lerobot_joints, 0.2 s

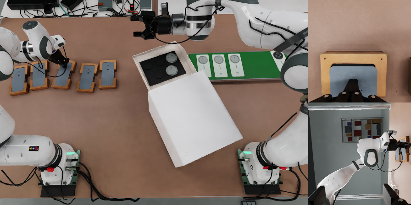R joints 10 31 35 -94 100 132 -41, 525 111 402, -2 100 0, 0 0 -100, 89. L joints -1 24 6 -125 -3 149 14, 555 588 41, -1 1 -100, -12 -99 -1, 1. Camera -76 3 1047, 35 2 -94, -1 -100 -2
{"right_j1.pos": 10.5, "right_j2.pos": 31.1, "right_j3.pos": 34.5, "right_j4.pos": -94.4, "right_j5.pos": 99.6, "right_j6.pos": 132.1, "right_j7.pos": -41.1, "right_grip.pos": 99, "left_j1.pos": -0.9, "left_j2.pos": 24.5, "left_j3.pos": 5.8, "left_j4.pos": -124.9, "left_j5.pos": -2.5, "left_j6.pos": 149.0, "left_j7.pos": 14.1, "left_grip.pos": 1}

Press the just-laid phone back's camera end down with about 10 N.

{"right_j1.pos": 10.5, "right_j2.pos": 31.1, "right_j3.pos": 34.5, "right_j4.pos": -94.4, "right_j5.pos": 99.6, "right_j6.pos": 132.1, "right_j7.pos": -41.1, "right_grip.pos": 100, "left_j1.pos": -0.9, "left_j2.pos": 24.5, "left_j3.pos": 5.8, "left_j4.pos": -124.9, "left_j5.pos": -2.5, "left_j6.pos": 149.0, "left_j7.pos": 14.1, "left_grip.pos": 46}
